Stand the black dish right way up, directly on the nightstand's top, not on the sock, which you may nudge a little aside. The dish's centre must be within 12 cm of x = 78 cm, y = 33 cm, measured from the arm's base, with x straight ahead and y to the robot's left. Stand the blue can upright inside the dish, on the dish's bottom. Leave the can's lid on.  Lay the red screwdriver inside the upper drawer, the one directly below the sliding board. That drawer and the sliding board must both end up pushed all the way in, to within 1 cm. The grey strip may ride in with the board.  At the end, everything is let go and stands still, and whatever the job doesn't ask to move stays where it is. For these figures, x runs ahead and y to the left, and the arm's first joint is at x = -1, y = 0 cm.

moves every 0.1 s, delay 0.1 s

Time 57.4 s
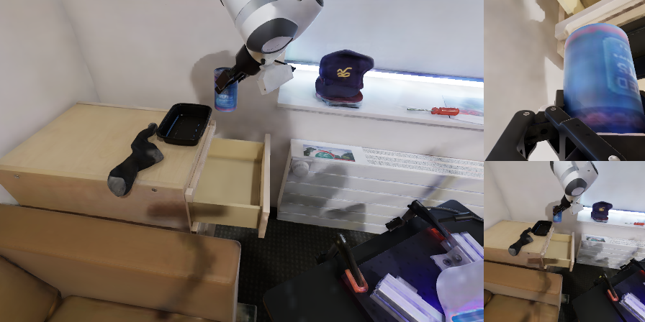C542 R487584421450577540437500422073e556467317

R446518509500494500490
R446518508500494501490
R445519509499494501490
R446519509499494501490
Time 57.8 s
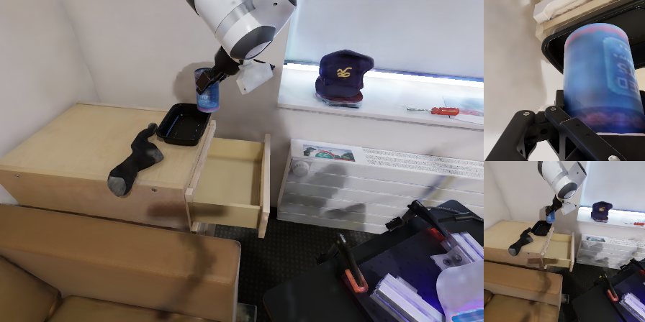C542 R473585421449577538443502418073e551473318

R447525509499493501490
R450532509499493501490
R461542509498495501490
R473548509498497501490
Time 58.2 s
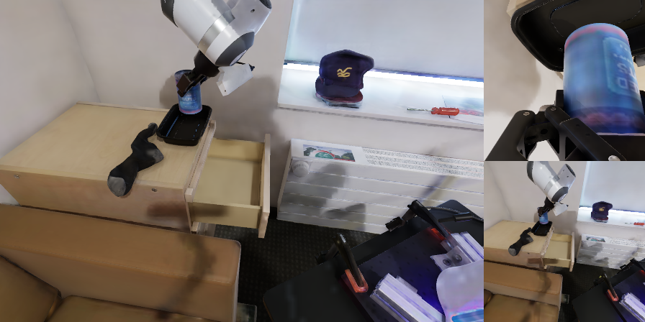C542 R459587421446577534448502414073e545480319

R483542510
R489539509
R491534508
R493531508
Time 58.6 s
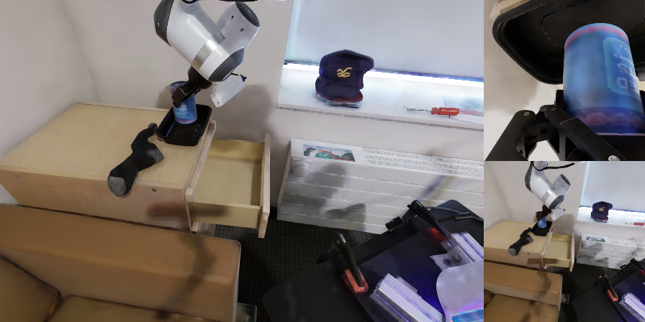C542 R455597422447578533450502414073e541488321

R494526507499500503490
R496525506499500503490
R497523506499500503490
R497522506499499503490
